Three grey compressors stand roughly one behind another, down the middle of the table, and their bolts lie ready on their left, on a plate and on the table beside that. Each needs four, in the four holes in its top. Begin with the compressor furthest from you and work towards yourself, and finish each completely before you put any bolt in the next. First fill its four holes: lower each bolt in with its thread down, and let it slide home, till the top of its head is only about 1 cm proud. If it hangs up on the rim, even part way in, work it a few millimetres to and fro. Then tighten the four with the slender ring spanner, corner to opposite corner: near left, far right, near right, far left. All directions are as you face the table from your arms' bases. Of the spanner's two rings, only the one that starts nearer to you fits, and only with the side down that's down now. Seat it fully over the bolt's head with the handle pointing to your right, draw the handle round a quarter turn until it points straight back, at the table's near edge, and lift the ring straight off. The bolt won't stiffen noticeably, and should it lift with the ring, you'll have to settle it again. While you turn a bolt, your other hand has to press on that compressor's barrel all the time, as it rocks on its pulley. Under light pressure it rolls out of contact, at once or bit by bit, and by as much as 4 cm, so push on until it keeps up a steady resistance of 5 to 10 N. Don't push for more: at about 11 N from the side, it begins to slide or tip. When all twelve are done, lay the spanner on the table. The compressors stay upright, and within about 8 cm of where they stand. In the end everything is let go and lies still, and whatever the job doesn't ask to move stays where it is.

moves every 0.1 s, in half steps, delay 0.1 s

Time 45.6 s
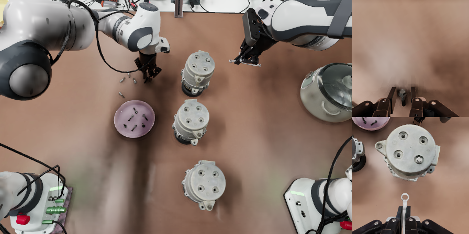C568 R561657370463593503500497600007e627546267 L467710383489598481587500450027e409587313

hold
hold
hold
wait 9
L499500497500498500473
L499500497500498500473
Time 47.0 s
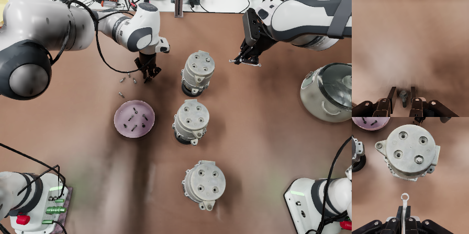C568 R561657370463593503500497600007e627546267 L467710384490598482587500450025e409587313

L499500497500498500476
L500500496500498500485
L500500496500498500486
L500500496500498500486
L502500497499498502486
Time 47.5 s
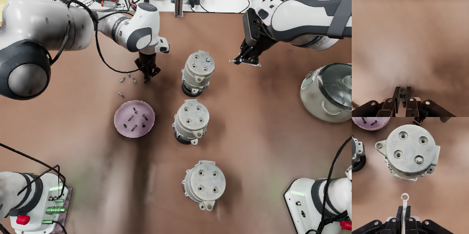C568 R561657370463593503500497600007e627546267 L467710384490598482587500450013e409586313

hold
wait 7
L501490498
L501480498
L507448504499502495490
L514418508500506488490
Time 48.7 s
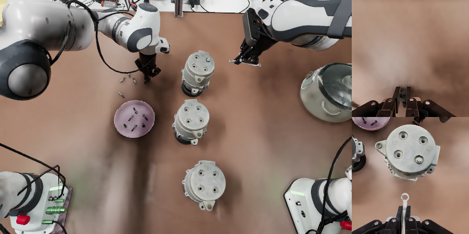C568 R561657370463593503500497600007e627546267 L467710383489598482587500450013e408585312

L529374517502516473490
L542340523500526461490
L552326526503534448490
L555328525504538442490
L561340522510542439490
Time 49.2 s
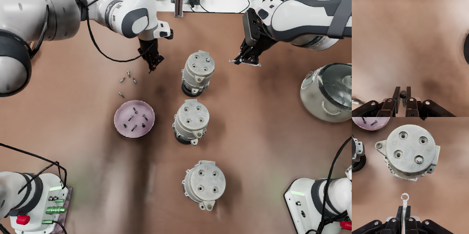C568 R561657370463593503500497600007e627546267 L476690387506599484579486440013e403579310

L567354521514544436490
L575366519521544433490
L580372514525542434490
L581376504532540433490
L582376495536538435490
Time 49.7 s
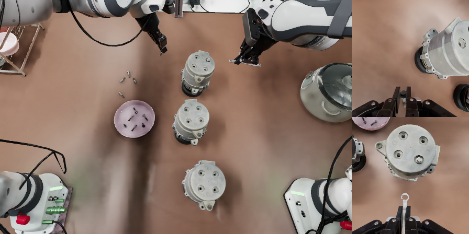C568 R561657370463593503500497600007e627546267 L491664391541590486550466421013e393571308

L580388466540536436490
L577398443544534438490
L573426415546528441490
L565452397549524445490
L575482396550520451490
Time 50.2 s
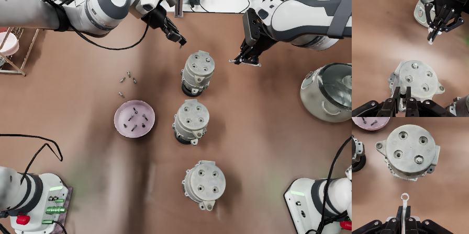C568 R561657370463593503500497600007e627546267 L511645381573567491515471405013e386566306

L585504404550516455490
L589522439541510462490
L593530471535506465490
L571534505523502472490
L552536526515498479490
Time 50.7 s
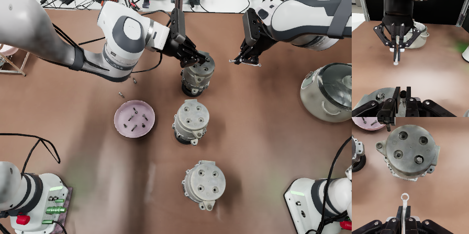C568 R561657370463593503500497600007e627546267 L528646362587549497499495400013e382570310

L533528535507496483490
L522516541504494489490
L514504539505494491490
L512496535506494494490
L510492531506494497490
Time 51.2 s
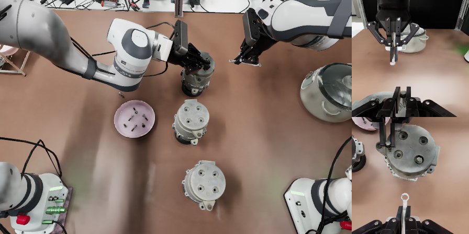C568 R561657370463593503500497600007e627546267 L533653362590543497498498400013e381582319

L508490530506494497490
L506490529505494499490
L506492529505494499490
L505492531505494499490
L505492531505494499490
L505492531505494499490
L504492528505494499490
L504494528505494499490
L505494524505496499490
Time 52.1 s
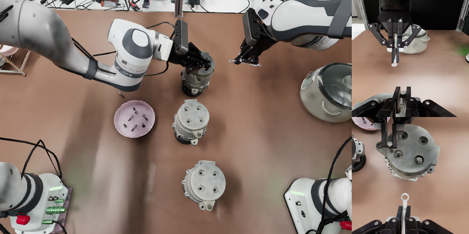C568 R561657370463593503500497600007e627546267 L533653363591542498498498400013e381583320

L504496521
L505496519
L503496518
L503496518
L503498518
L503498518
L503498518
L503496518
L502496520
L503496515
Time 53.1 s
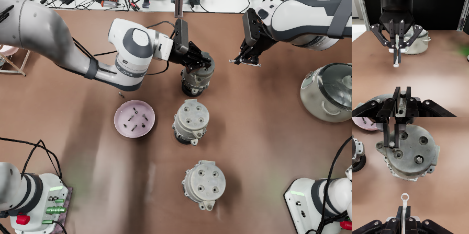C568 R561657370463593503500497600007e627546267 L534652364591542499499499400013e382584320

L502498513
L502500513
L502500513
L502498513
L502498513
L503498511
L501500510
L502500513
L500500516
L498504515
L499510513
L498514511
L498518511
